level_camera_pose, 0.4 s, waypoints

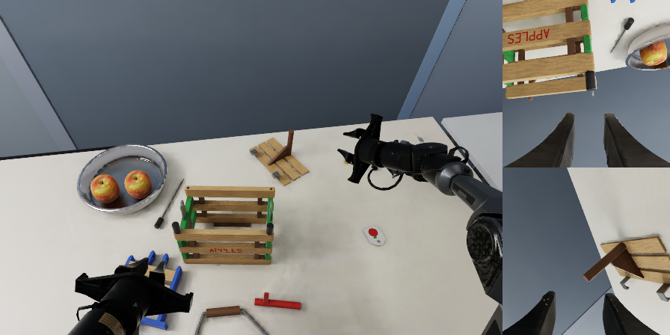R 238 590 583, -40 49 77, -30 73 -62, 33. L -161 513 221, 7 62 78, -98 -9 15, 23. Camera 746, 0 76 65, 100 0 0
R559647396460549577470573438033 L460628305507562578402491515023

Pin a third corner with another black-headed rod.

R571657399475556579430547446034
